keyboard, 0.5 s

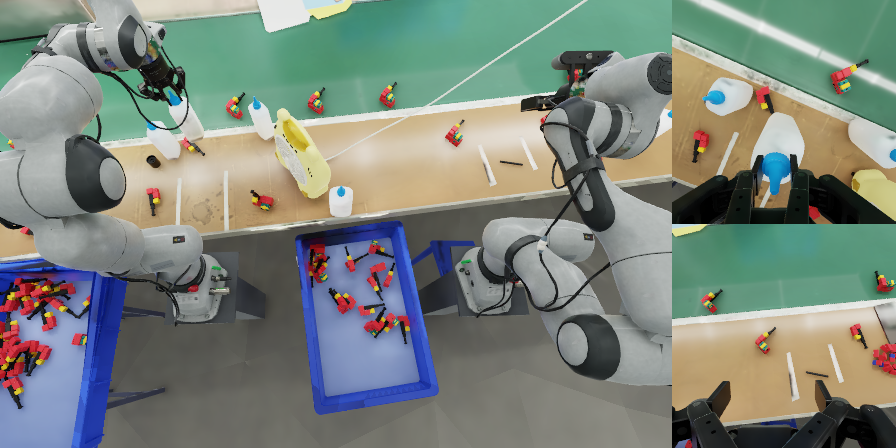R 538 769 583, -2 88 48, 100 1 3, 89. L -494 881 698, 1 100 -2, 86 0 52, 31. Camera 1179, 0 95 32, 100 0 0

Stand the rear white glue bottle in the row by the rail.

L> d12 f63 w3 x31
